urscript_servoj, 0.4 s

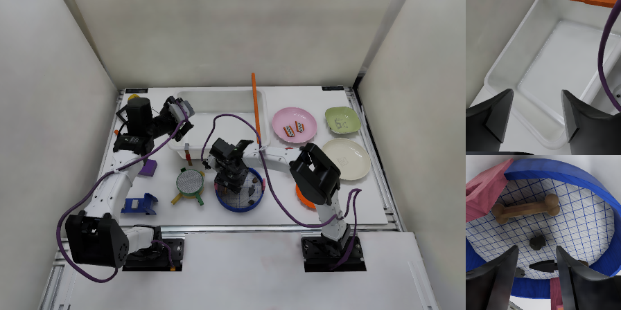R joints 54 118 84 -46 -3 -13, 229 15 28, 6 17 -98, 92 -38 -1, 44. L joints -6 69 59 -13 36 40, 362 183 276, 68 -67 -31, -73 -55 -41, 57. Camera -201 36 959, 52 0 -85, -1 -100 0
servoj([0.9452, 2.0588, 1.4708, -0.8076, -0.0588, -0.2229]) # right
rq_move(125) # right
servoj([-0.1084, 1.2078, 1.0261, -0.2306, 0.6241, 0.6974]) # left
rq_move(88) # left

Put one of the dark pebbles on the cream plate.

servoj([0.9480, 2.0789, 1.4576, -0.7710, -0.0567, -0.2118]) # right
rq_move(87) # left
